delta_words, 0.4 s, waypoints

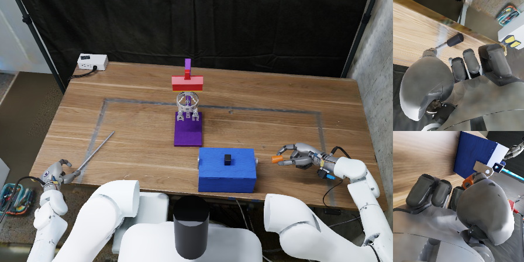R 334 1157 709, -95 31 -7, -7 -43 -90, 25, tips 11 -142 238, 15 -180 241, 17 -136 140, 37 -141 133, 51 -143 120. L -487 1241 710, 32 80 50, -83 -1 55, 38, tips -39 140 238, -38 188 240, -8 145 143, 13 145 141, 30 153 122. Camera 1292, 1 81 59, 100 -1 0

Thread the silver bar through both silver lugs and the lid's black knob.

R left 4 near 6 tipnear 2 cw 1 tipleft 4 close 25t500500500i500500500m500500500 L left 13 down 5 away 1 ccw 2 close 1t500500500i500500500r500500500
